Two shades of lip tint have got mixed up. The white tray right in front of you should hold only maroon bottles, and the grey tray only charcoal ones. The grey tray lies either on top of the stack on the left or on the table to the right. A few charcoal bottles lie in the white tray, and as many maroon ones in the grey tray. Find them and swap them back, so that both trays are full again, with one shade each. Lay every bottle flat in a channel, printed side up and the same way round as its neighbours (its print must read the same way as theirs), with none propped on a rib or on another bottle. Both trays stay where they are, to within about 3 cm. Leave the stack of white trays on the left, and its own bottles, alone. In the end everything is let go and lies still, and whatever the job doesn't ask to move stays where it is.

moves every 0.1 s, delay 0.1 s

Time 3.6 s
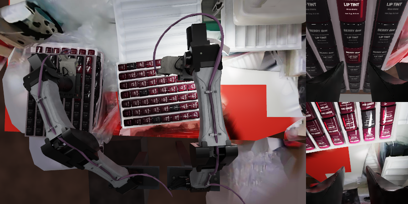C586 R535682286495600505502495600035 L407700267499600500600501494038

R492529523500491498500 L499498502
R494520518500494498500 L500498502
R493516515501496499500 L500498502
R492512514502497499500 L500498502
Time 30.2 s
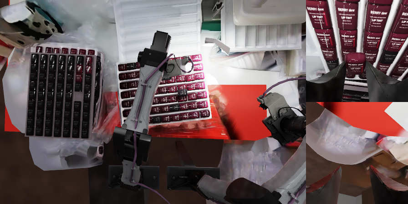C586 R603675230496600501581502558046 L490695288499600504513504401031

L510508495498503500500
L508510494498502501500
L506512494497502501500
L507514493496502501500
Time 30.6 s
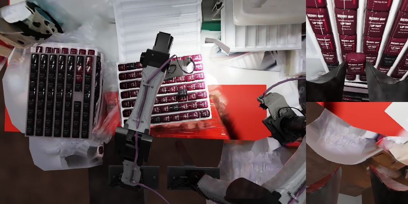C586 R603675230496600501581502558046 L491696288499600504511504401031

L508515493496502501500
L507515493496501501500
L506513493496501501500
L505510494497501501500
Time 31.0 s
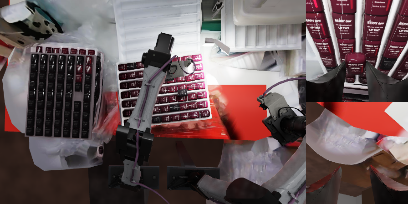C586 R603675230496600501581502558046 L492698288499600503511503401031

L505509494
L505508494
L505508494497501501500
L504507495
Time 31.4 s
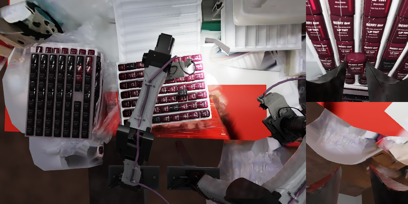C586 R603675230496600501581502558046 L492699287499600503510503401031

L502505496
L500502497
hold
hold
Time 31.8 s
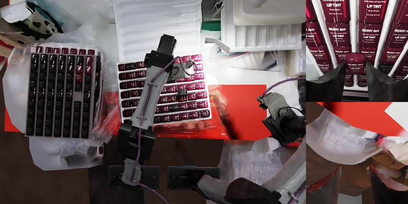C586 R603675230496600501581502558046 L493700287499600501509501400031

hold
L498505501
L496510502499500500500
L496508502
L496504504
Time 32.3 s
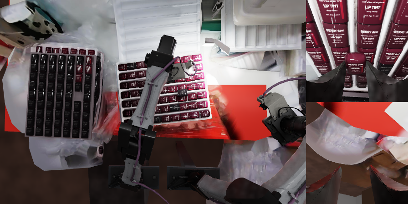C586 R603675230496600501581502558046 L493702286498600500510500400031

L497500504501500500516
L498499504501500499516
L498499504501500499511
L498499504
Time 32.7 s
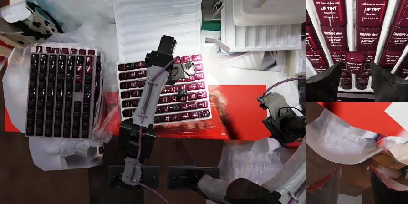C586 R603675230496600501581502558046 L493703286498600499510499400045

L498499504
L499499504
L499489506504500499500
L500480507506500498500
L499476505506500498500
L499472503506500498500
L499466503507500498500
L499460504509500497500
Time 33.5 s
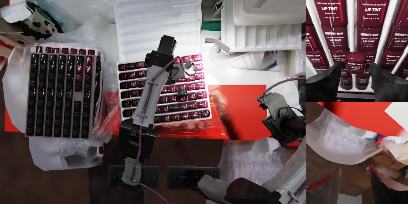C586 R603675230496600501581502558046 L493702286498600500510500400046

L500453508511500496500
L501450511513500496500
L493457516510500497500
L486462521507500498500
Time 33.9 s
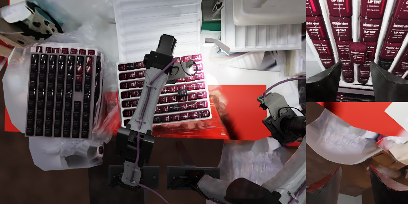C586 R603675230496600501581502558046 L493696287499600504510504401046

L475474526505500498495
L468492529501501499495
L471508521497501500490
L471515518496502500493
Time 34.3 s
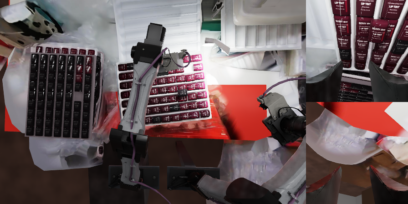C586 R603675230496600501581502558046 L485690294500600508512508401040

L474510516497503500500
L475505516499503499500
L483500513501503499500
L489504509500503499500
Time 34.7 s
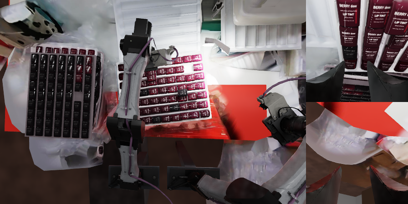C586 R603675230496600501581502558046 L475696298498600501513502401035

L495506507500503499500
L496509506
L495508505
L495507504
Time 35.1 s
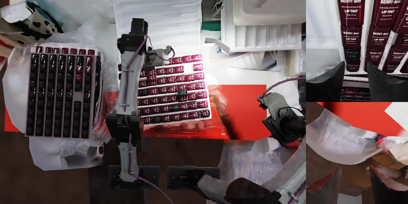C586 R603675230496600501581502558046 L473699299498600500511501401035

L496506501
L496508498498501499500
L496508498
L496511498497501499500
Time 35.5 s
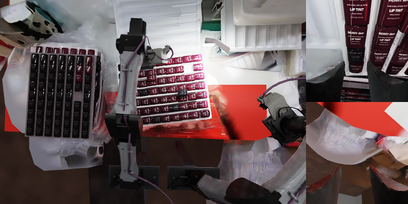C586 R603675230496600501581502558046 L472700301498600502511502401035

L496512498497501499500
L497509498
L498504499
hold
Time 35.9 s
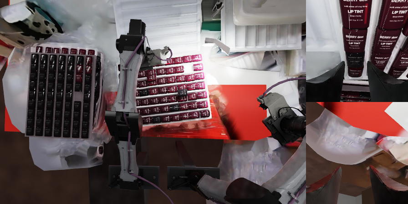C586 R603675230496600501581502558046 L471703300498600500510500401035

hold
hold
hold
hold
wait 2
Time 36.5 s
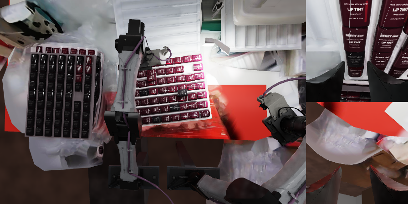C586 R603675230496600501581502558046 L471703300499600499510499400035

hold
hold
hold
L499505501
L499510502499499500500
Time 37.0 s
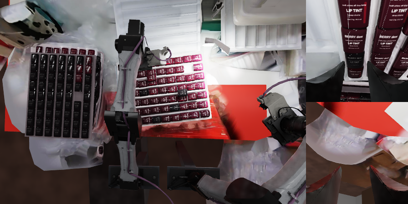C586 R603675230496600501581502558046 L471704300499600499510499400035

L499514499497499500500
L499516498496499500500
L499513498497500500500
L499515498496500500500
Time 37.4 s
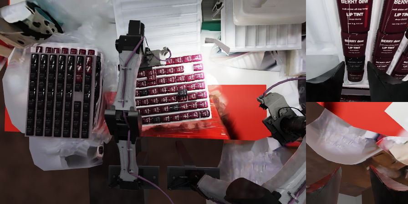C586 R603675230496600501581502558046 L471705300499600498510499400035

L499518497496499500500
L499511499497499500500
L499505500499500500500
L499505500
L499506500
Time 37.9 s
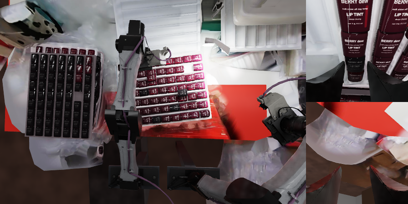C586 R603675230496600501581502558046 L471705300499600498510498400035

L499506500
L499506500
L499506500
L499506500
L499506500
L499506500
L499505500
L499505500
L499505500
L499505500
L499505500
L499505500499499500495
L499505500499499500495
L499505499499500500494
L500505498498500500494
L500505498498500500495
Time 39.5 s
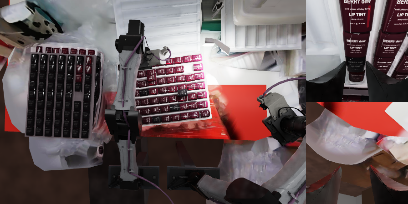C586 R603675230496600501581502558046 L471705301499600499510499400031

L500505498498499500495
L500505498498499500507
L500505498
L500505498
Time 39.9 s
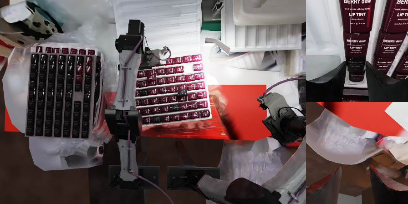C586 R603675230496600501581502558046 L471705301499600499510499400030

L500505498
L499505498
L500505498
L500505498
L500505498
L500505498
L500505498
L500505498
L500505498
L500505498
L500495500501499500500
L500484502504499500500
L500481501504499500500
L500478500504499500500
L500473499505499500500
L500468499506499500500
R488501508500496502500 L500461500507499499500
R475501516500492503500 L500454500508500499500
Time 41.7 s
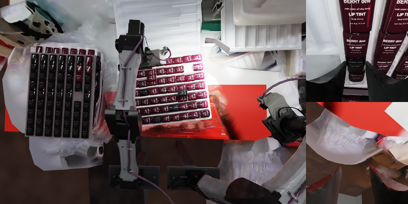C586 R603675230496600501581502558046 L471705301499600499510499400030

R466503523500489504500 L500447503510500499500
R461502529500487504500 L501441506512500499500
R464500527501489503500 L502438508514500499500
R463500526501489503500 L497438509515496499500
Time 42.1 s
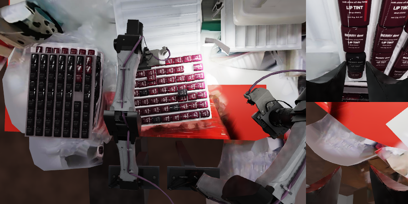C586 R595677236494600498574506567046 L470703300500600499510499400030

R461501526501489504500 L491440508515493499500
R459502527501489504500 L486443505514490498500
R458503526501489505500 L481449503512486498500
R457504525500490505500 L479456500511484498500
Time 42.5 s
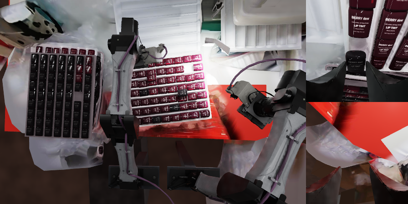C586 R584677244493600497563507577046 L466698301500600503515503401030

R458505524500490505500 L478461498509483498500
R457506524500490505500 L479460496509482498500
R457504524500489504500 L479459494509482497500
R457503524501489504500 L480458493510482498500
